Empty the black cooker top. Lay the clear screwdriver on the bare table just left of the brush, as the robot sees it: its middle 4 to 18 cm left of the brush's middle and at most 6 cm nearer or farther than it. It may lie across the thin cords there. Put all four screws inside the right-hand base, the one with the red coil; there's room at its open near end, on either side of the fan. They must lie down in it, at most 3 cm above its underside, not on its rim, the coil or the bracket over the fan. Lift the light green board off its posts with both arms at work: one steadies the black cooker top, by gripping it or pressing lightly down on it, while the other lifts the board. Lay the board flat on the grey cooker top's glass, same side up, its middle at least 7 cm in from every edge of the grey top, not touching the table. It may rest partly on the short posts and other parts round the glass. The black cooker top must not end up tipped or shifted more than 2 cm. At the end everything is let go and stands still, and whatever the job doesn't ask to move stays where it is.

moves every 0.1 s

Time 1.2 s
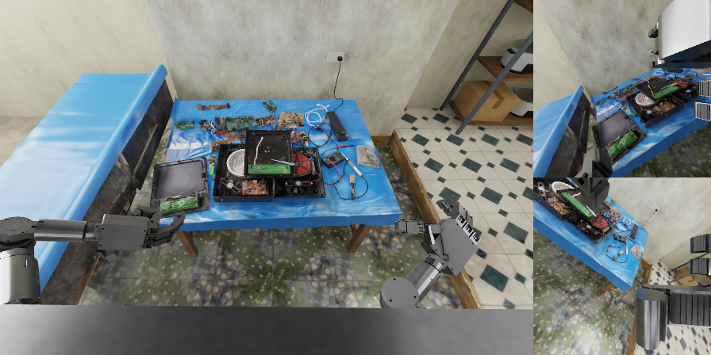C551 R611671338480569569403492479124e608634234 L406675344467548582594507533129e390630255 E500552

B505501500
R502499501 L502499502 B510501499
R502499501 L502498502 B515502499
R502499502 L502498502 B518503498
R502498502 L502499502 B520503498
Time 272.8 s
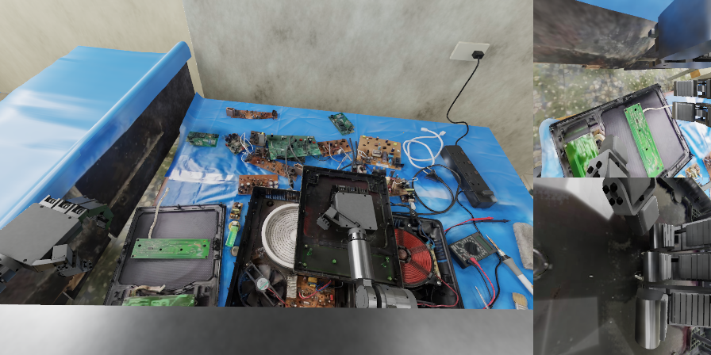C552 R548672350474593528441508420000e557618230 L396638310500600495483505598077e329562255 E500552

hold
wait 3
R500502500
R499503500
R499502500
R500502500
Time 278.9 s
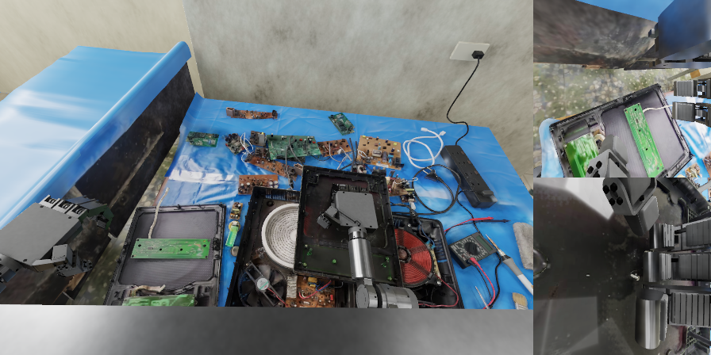C552 R548671351475593528441508420000e557618230 L396638310500600495483505598078e329562255 E500552

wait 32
R501502500
R500504500
R500504500
R500504500
R500503500
R500503500
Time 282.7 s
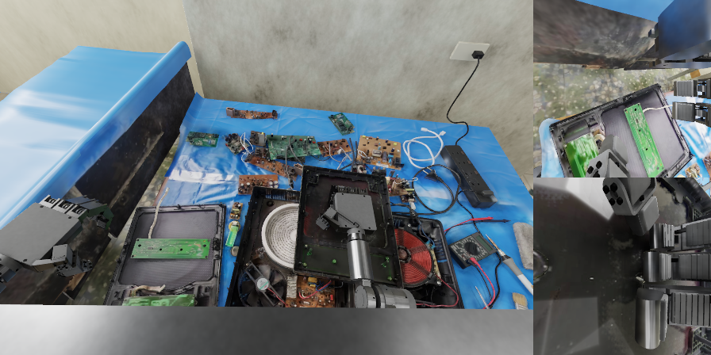C552 R547673350474592528441508420000e557618230 L396638310500600495483505598078e329562255 E500552

R500503500500500499500
R501502500
R501502500
R500503500
R500503500
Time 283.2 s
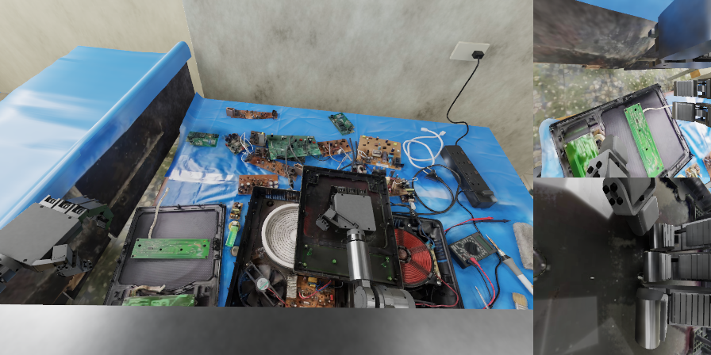C552 R548674351475593528441509420000e557618231 L396638310500600495483505598078e329562255 E500552

R500502500
R500503500
R500503500
R500503500
R500503500
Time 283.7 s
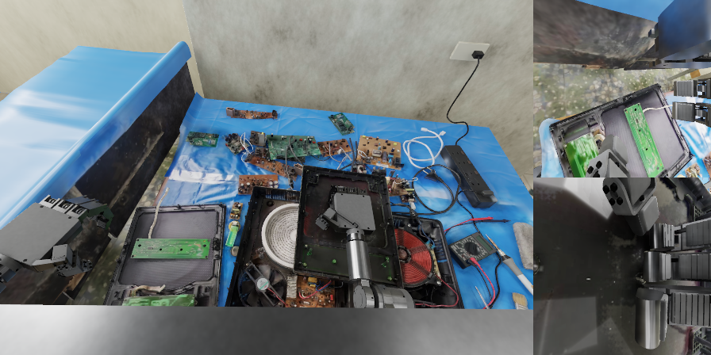C552 R547674351475592529441509420000e558618232 L396638310500600495483505598078e329562255 E500552

R500503499
R500503499
R500503500
R500503500
R500502499
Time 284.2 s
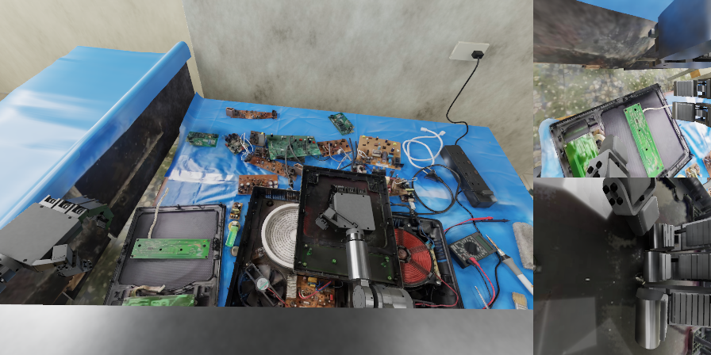C552 R547674352475592530441510420000e558618233 L396638310500600495483505598078e329562255 E500552

R500502499
R500502499
R500502499
R500503499
R500503499
R500502499
R500502499
R500501499
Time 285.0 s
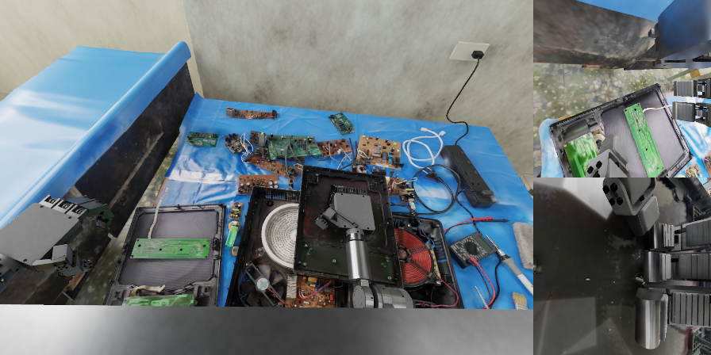C552 R547674352475592530441510420000e558618233 L396638310500600495483505598078e329562255 E500552

R500500499
R500499499
R500498499
R500499499
R500498500
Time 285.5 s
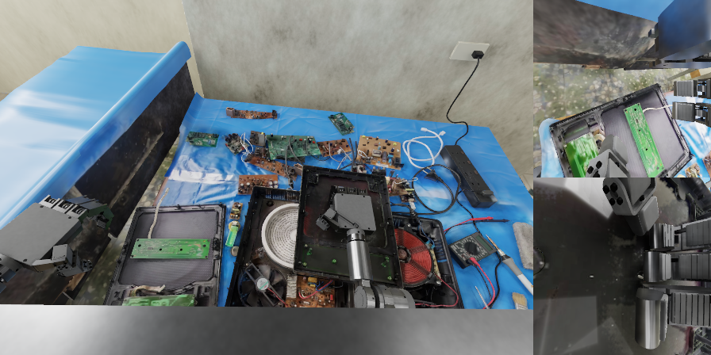C552 R548674351475593529441509420000e558618231 L396638310500600495483505598078e329562255 E500552

R500497500
R500497500
R500497500
R500496500
R500496500
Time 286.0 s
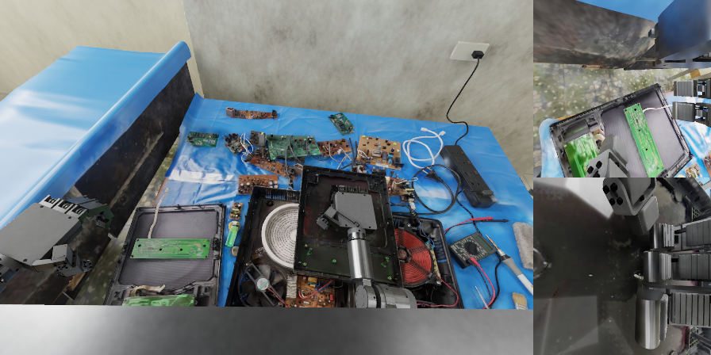C552 R548672351476593528441509420000e557618230 L396638310500600495483505598078e329562255 E500552

R500496499
R500498499
hold
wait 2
R500501500
R500503500
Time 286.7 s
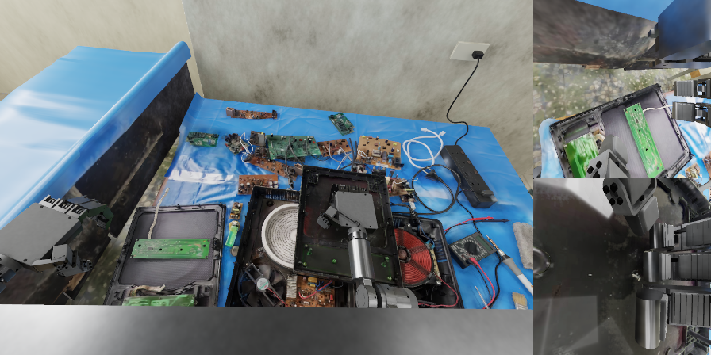C552 R548671350475593528441509420000e557617230 L396638310500600495483505598078e329562255 E500552

R500503500
R500503500
R501502501
R500502501
R500503500
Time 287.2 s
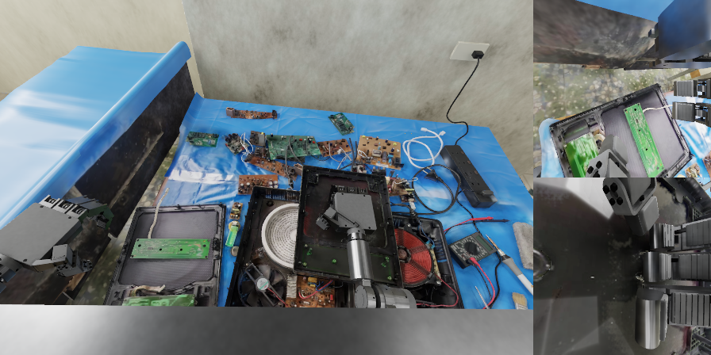C552 R547673350475593528441508420000e557618230 L396638310500600495483505598078e329562255 E500552

R500503500
hold
hold
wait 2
R500500500500500500507
R500499500
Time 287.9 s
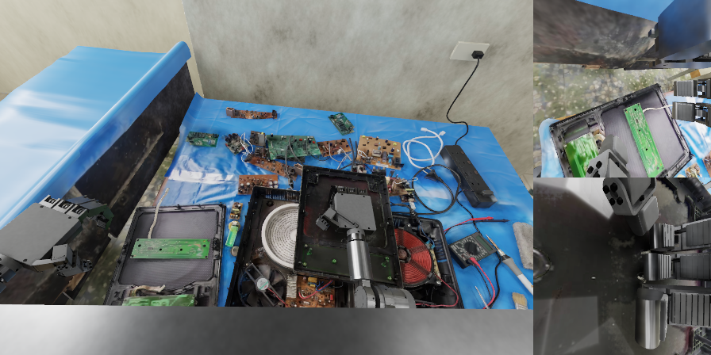C552 R547673350475593528441508420000e557618231 L396638310500600495483505598078e329562255 E500552

hold
R500499500
hold
hold
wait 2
R500498500500501500490
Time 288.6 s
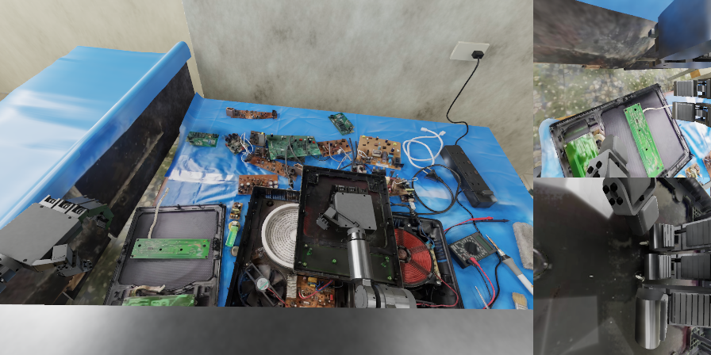C552 R548672351475593528441509420000e557618230 L396638310500600495483505598078e329562255 E500552

R500495500
R500495502
R500496504
R500498504
R500499503
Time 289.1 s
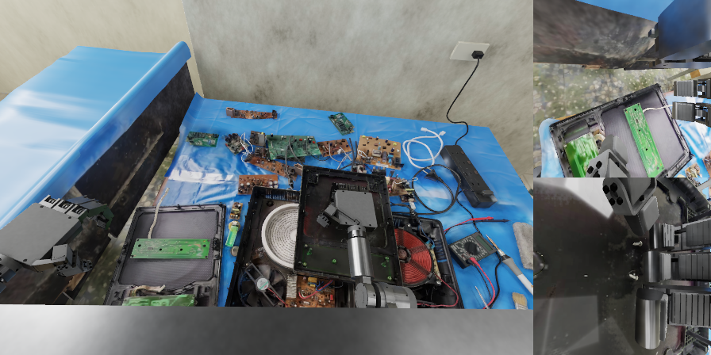C552 R548671352476593528441509420000e556617230 L396638310500600495483505598078e329562255 E500552

R500500503
R500500503
R500500502
R500500502
hold
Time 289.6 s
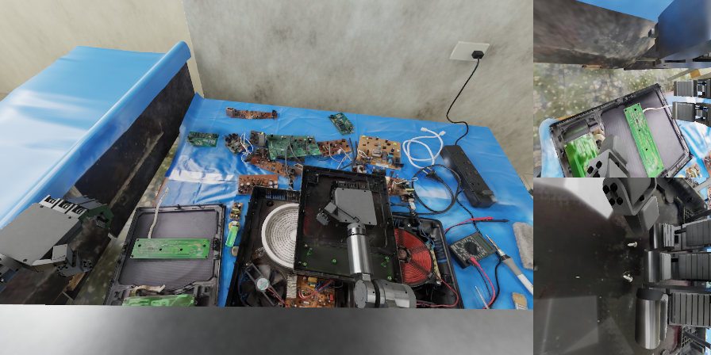C552 R548670353476593528441509420000e556617232 L396638310500600495483505598078e329562255 E500552

R500500502501500501500e504503501
R500500502e504503501
R500500503
R500500503
R500499503
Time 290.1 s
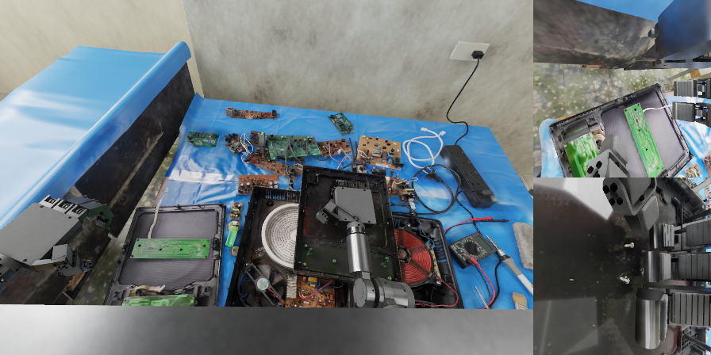C552 R548670354475592529440509420000e557618233 L396638310500600495483505598078e329562255 E500552

R500499502
R500500502
hold
hold
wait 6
R499501497500498500500
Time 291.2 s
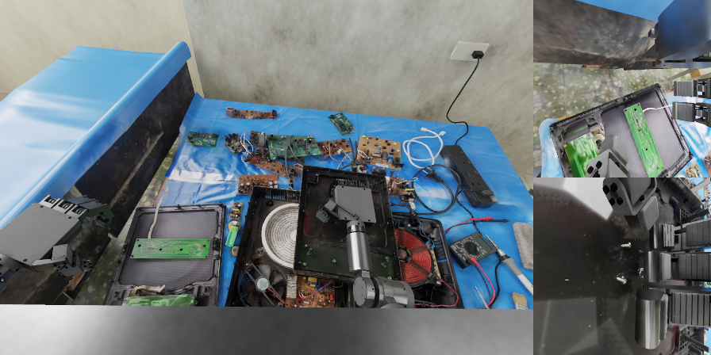C552 R547670355474592529441509420000e557618233 L396638310500600495483505598078e329562255 E500552

R498501494500497500500
R499501495
R498502496499498500500
R497502496499497500500
R498502495
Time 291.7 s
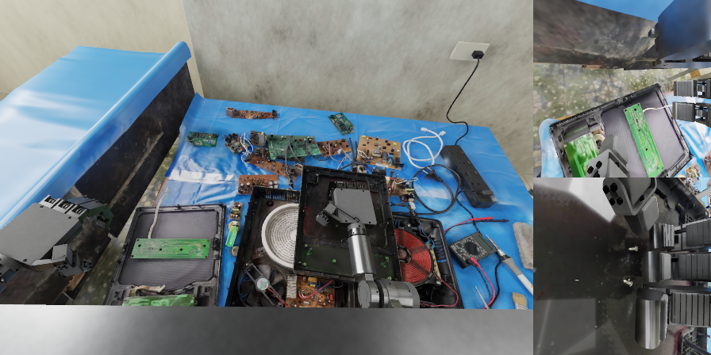C552 R546671352473592527444508417000e560619230 L396638310500600495483505598078e329562255 E500552

R499501497
R499501497500498500500
R499501497
R499502496500498499500
R498501497
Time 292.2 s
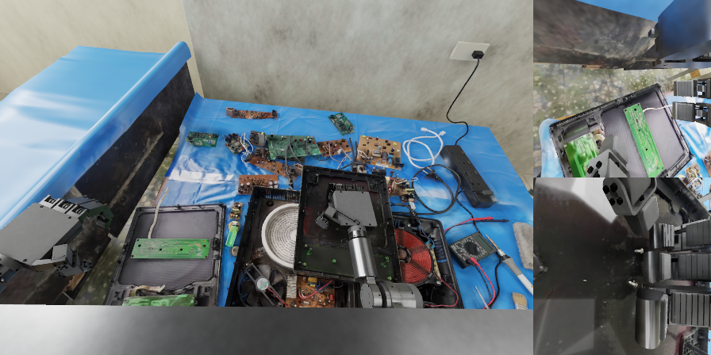C552 R546671351473593526447508416000e561620229 L396638310500600495483505598078e329562255 E500552

R499501498
R499501498500499500500
R499501498
R499501498500499500500
R499501498
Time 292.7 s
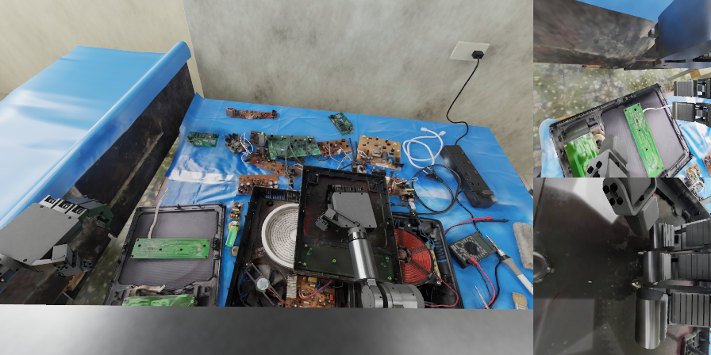C552 R545671350473593526448508415000e562621228 L396638310500600495483505598078e329562255 E500552

R499501498500498500500
R499502498
R500503498
R499503499
hold
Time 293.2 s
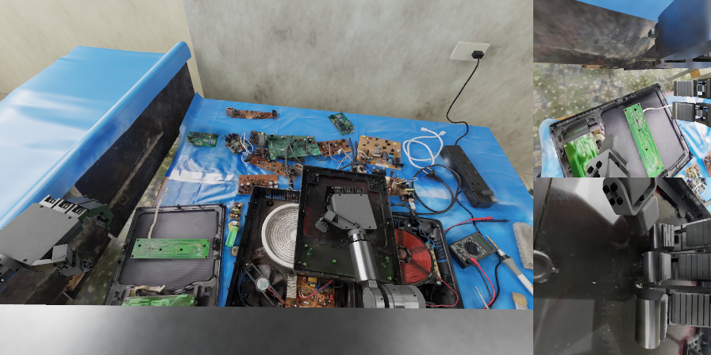C552 R545672349472593525449508414000e563621227 L396638310500600495483505598078e329562255 E500552

R500502500
R500502500
R500502500
hold
hold
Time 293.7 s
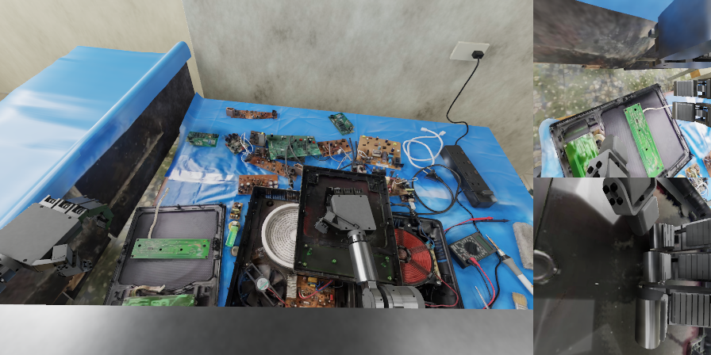C552 R545673349472593525450508414000e563622227 L396638310500600495483505598078e329562255 E500552

hold
hold
R501500500
R501500501
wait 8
R501501500
R501502500
R500503500
R500503500
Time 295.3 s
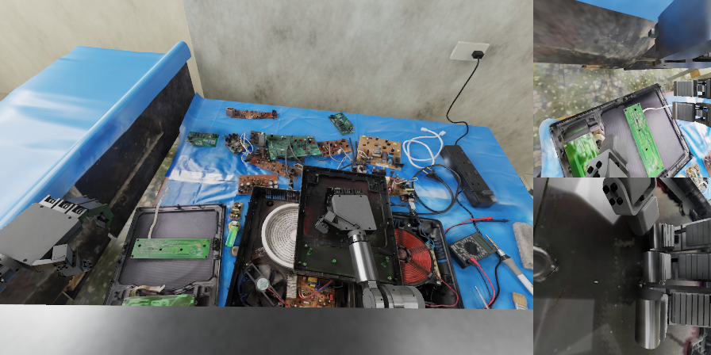C552 R545673349472593525450508414000e564622228 L396638310500600495483505598078e329562255 E500552

R500502500
R500502500
R500502500
R500503500
R500503500
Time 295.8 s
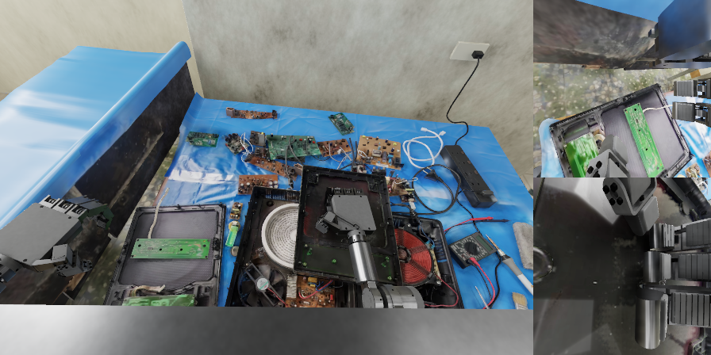C552 R545674349472592526449509414000e564622228 L396638310500600495483505598078e329562255 E500552

R500503499
R500502499
R500502500
R500502500
hold
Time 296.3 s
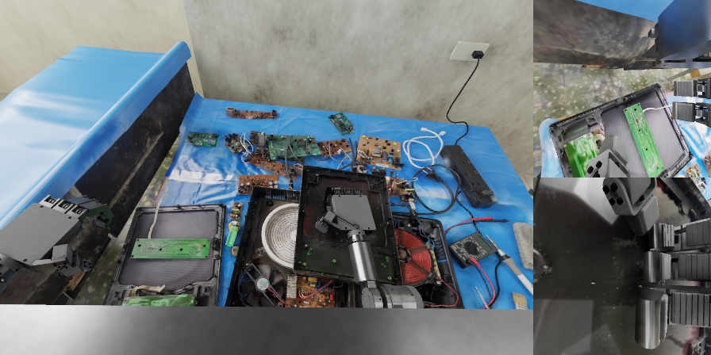C552 R545674350472592527449509414000e564622229 L396638310500600495483505598078e329562255 E500552

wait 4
R500500500
R500499500
R500498499
R500497500
R500497500
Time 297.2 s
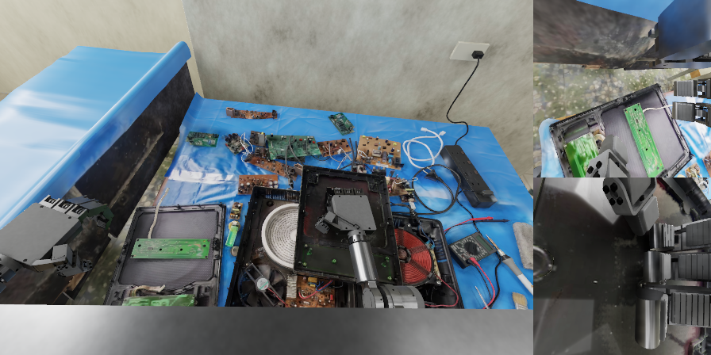C552 R545674349472593526450508414000e564622228 L396638310500600495483505598078e329562255 E500552

R500497500
R500496500
R500495500
R500495500
R500495500
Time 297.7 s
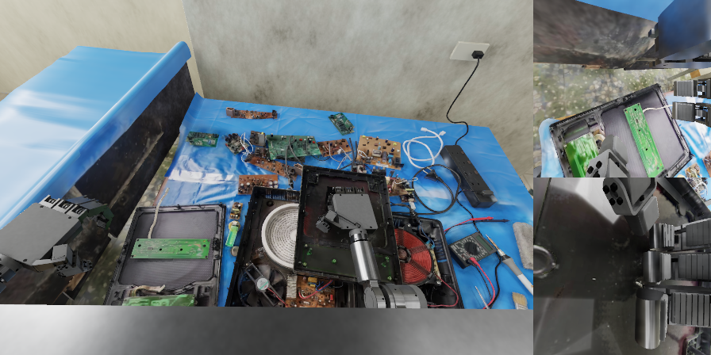C552 R545672349473593525450509414000e564622227 L396638310500600495483505598078e329562255 E500552

R500497500
hold
hold
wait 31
R500492500
R500483501
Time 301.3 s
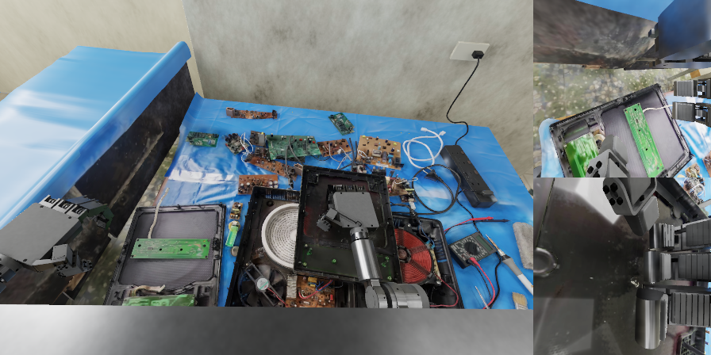C552 R546669349472593525450509414000e564622225 L396638310500600495483505598078e329562255 E500552

R501481499
R502482497
R505489492500499500500
R507496489500498500500
R508500488499497500500
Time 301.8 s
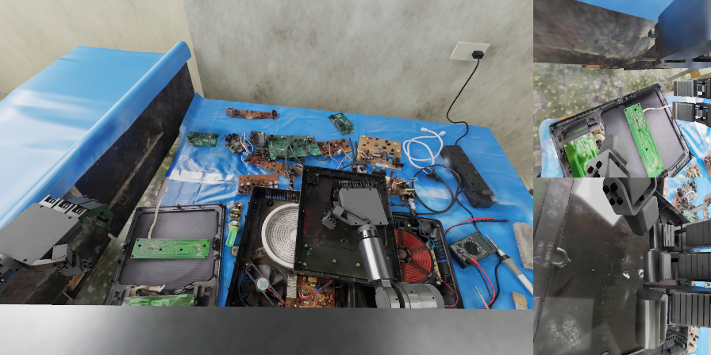C552 R548662346471593525451508413000e567622219 L396638310500600495483505598078e329562255 E500552

R508499488
R508499488500498500500
R507499489500497500500
R507500489
R508501488499498499500e510501489
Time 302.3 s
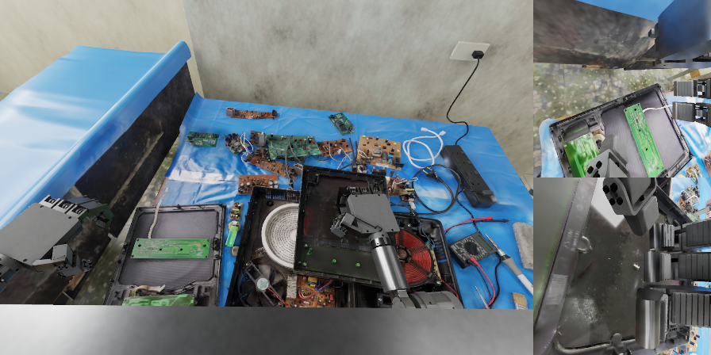C552 R551661340470593523455508411000e574624214 L396638310500600495483505598078e329562255 E500552

R508501488499497500500
R509501488
R508501488500498499500
R508501488500497500500
R506501491
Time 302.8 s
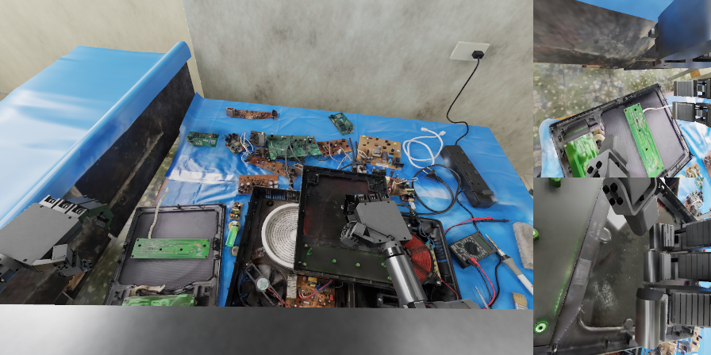C552 R556662334469593521459507409000e582625208 L396638310500600495483505598078e329562255 E500552

R506501491499498499500
R507501489
R509501488500498500500e511498490
R508501488500497500500
R509501488500497499500
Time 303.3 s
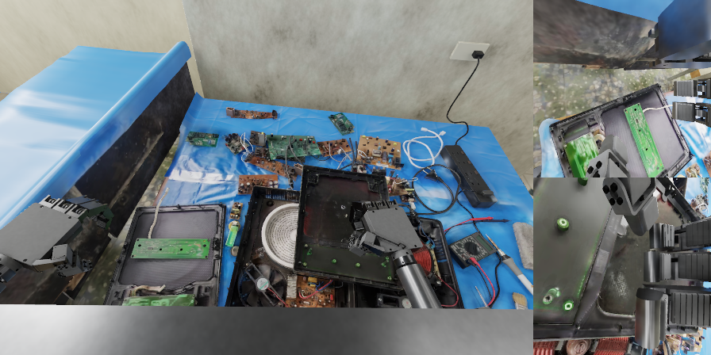C552 R559662328469593519462506408000e589624203 L396638310500600495483505598078e329562255 E500552

R508501488
R506501491500498500500
R506501491
R508500490499498499500
R508501488499497499500
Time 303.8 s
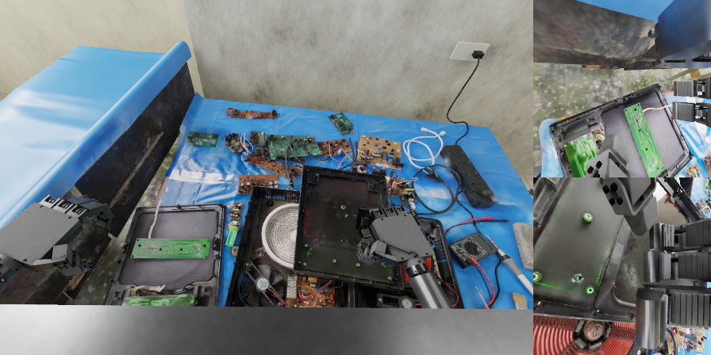C552 R563662323468593518466506406000e595623199 L396638310500600495483505598078e329562255 E500552

R508501488
R508501488500498500500e509495491
R508501488500497500500
R507501491
R506500491
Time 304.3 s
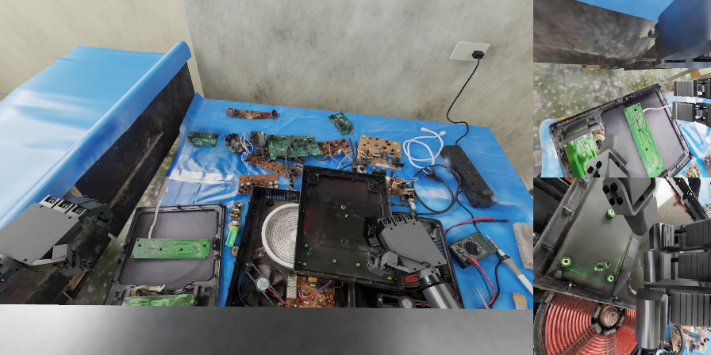C552 R567662317468593516469506405000e601620195 L396638310500600495483505598078e329562255 E500552

R507500489
R508501488
R508501488
R508501488499499500500
R508501488
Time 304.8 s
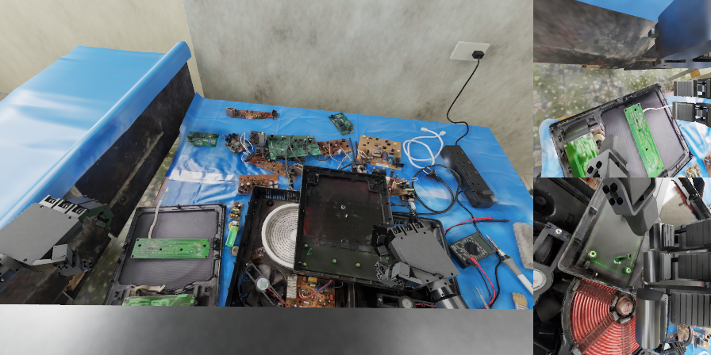C552 R571662311468593515470505405000e604617190 L396638310500600495483505598078e329562255 E500552

R506501492e498495493
R506501492e495495492
R508501490
R508501488
R508501488
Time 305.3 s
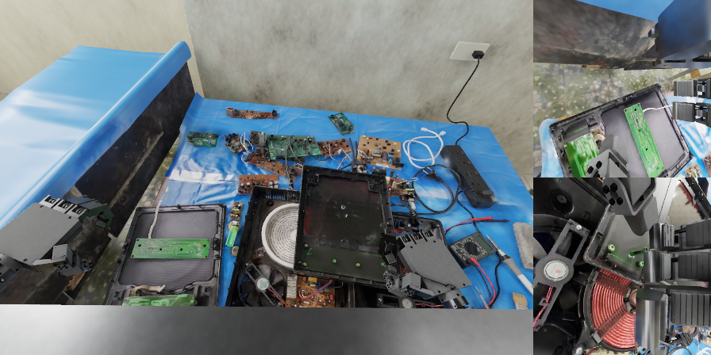C552 R574663306468593515470505405000e603613186 L396638310500600495483505598078e329562255 E500552

R508500488
R508500488
R506501491
R506501491
R507500490
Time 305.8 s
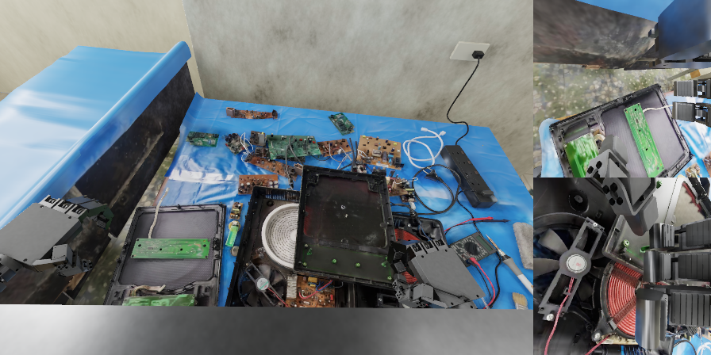C552 R578662300468593515470505405000e604610182 L396638310500600495483505598078e329562255 E500552

R508501488
R508501488
R508501488
R508500488e492494493
R506500491e491496495
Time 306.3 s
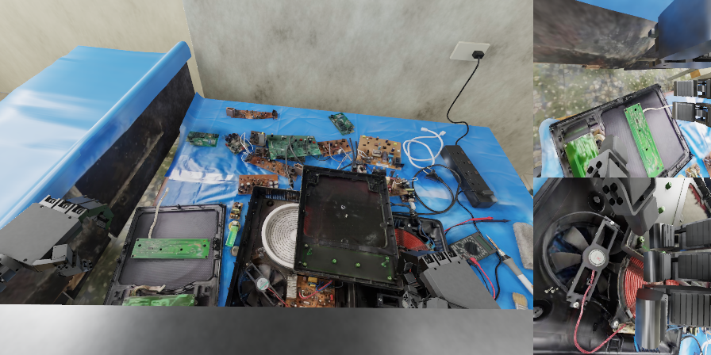C552 R582663294467593515470505405000e603606179 L396638310500600495483505598078e329562255 E500552

R507501492
R508501490
R508500489
R508501488
R508501488
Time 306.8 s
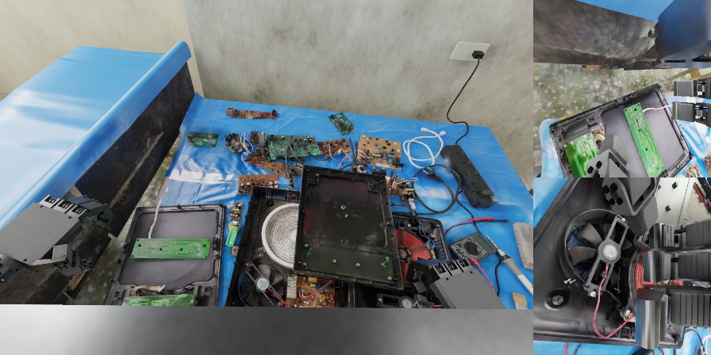C552 R586662289468593515470505405000e602603176 L396638310500600495483505598078e329562255 E500552

R508501488e491495496
R506500491e490498498
R506501492
R507501490
R508501488
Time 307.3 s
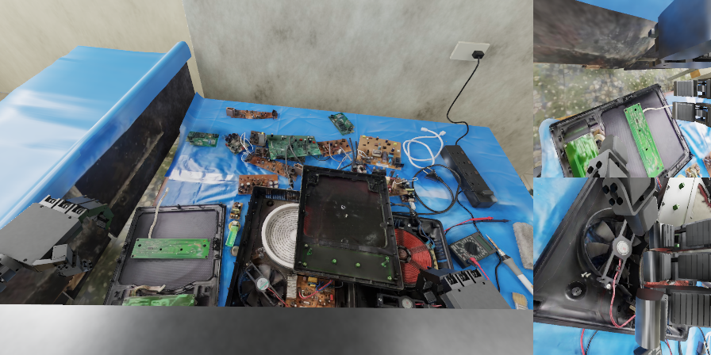C552 R590663283468593515470505405000e599600174 L396638310500600495483505598078e329562255 E500552

R508500488
R508500488e490497498
R508500488e488499499
R506501492
R506502492
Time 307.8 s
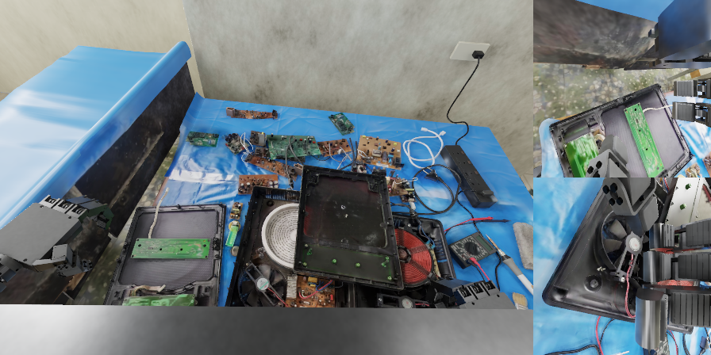C552 R594663278468593515470505405000e597599173 L396638310500600495483505598078e329562255 E500552

R507504490
R508504489e492502502
R508504489e489503503
R508504489
R508504489
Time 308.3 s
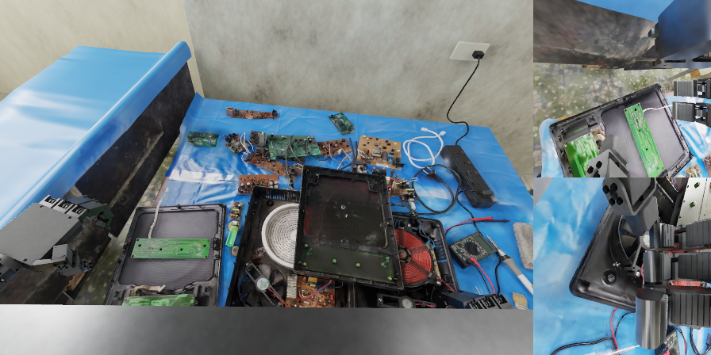C552 R598665271467593515470505405000e594598173 L396638310500600495483505598078e329562255 E500552

R505502493
R503506495e493505504
R504510494498500500500e491507506
R504512495497500499500
R503510496
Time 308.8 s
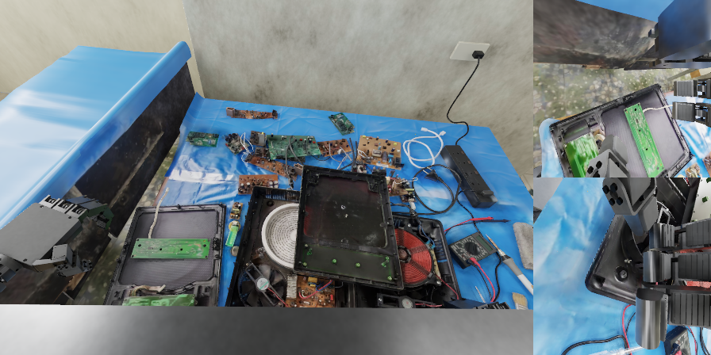C552 R600669268468594512470502405000e592600175 L396638310500600495483505598078e329562255 E500552

R502509498498500499500
R501509499
R500509499498500500500e493507506
R500508500e492507507
R500507501
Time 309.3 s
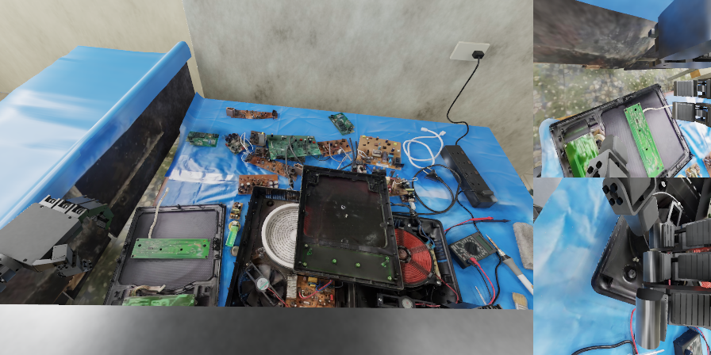C552 R600673268468594510470500405000e591602177 L396638310500600495483505598078e329562255 E500552

R500507500499500499500
R500505500
R500505500
R500505500499500500500
R500504500e494505505
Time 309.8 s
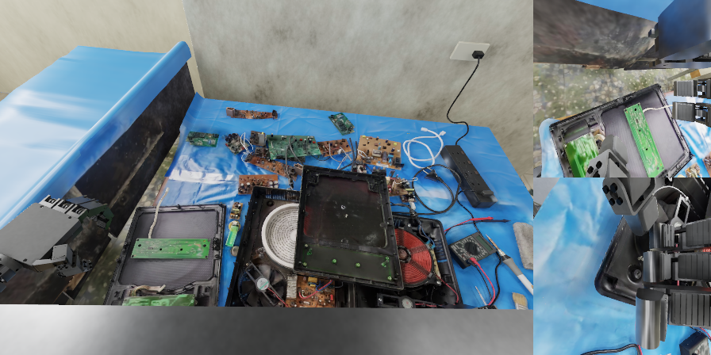C552 R600676268469595508470498405000e591603178 L396638310500600495483505598078e329562255 E500552

R500504500e493505506
R500504500
R500504500499500500500
R500503500
R500503500
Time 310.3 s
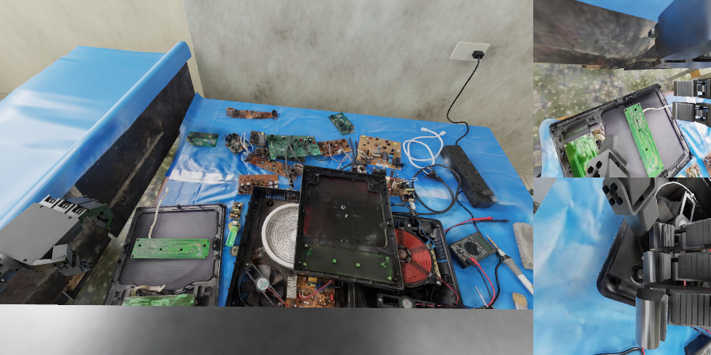C552 R600678267469595507470497405000e589605179 L396638310500600495483505598078e329562255 E500552

R500503500
R500503500
R500502500e495504504
R500502500499499500500e494504505
R500503501
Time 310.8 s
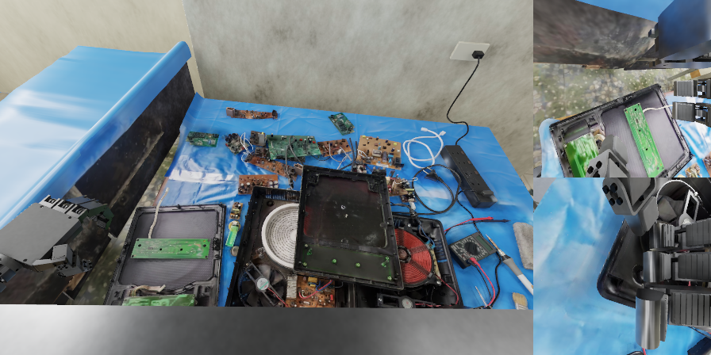C552 R600679267469595506471496404000e589606181 L396638310500600495483505598078e329562255 E500552

R500503500
R500503500
R500503500
R500503500499500499500
hold
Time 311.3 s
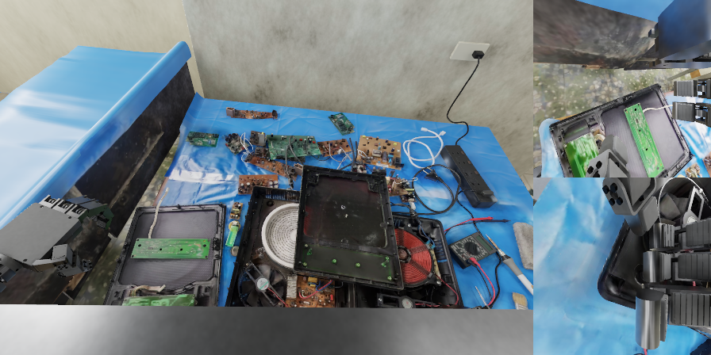C552 R600680267470595505471496404000e588607181 L396638310500600495483505598078e329562255 E500552

hold
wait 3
R500502500
R500503500
R500503500
R500503500
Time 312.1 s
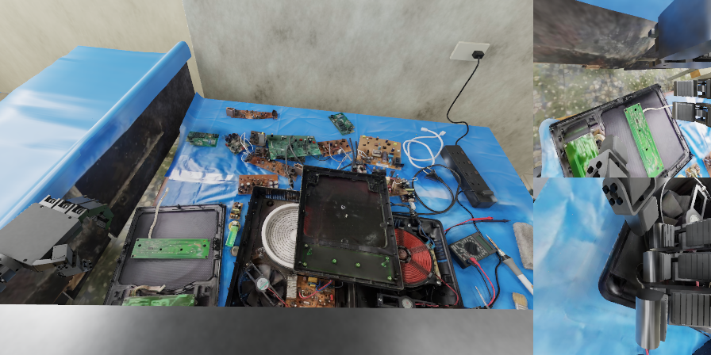C552 R600681267470595505471496405000e588607182 L396638310500600495483505598078e329562255 E500552

R500502500
R500502500
R500503500
R500503500
R500500500
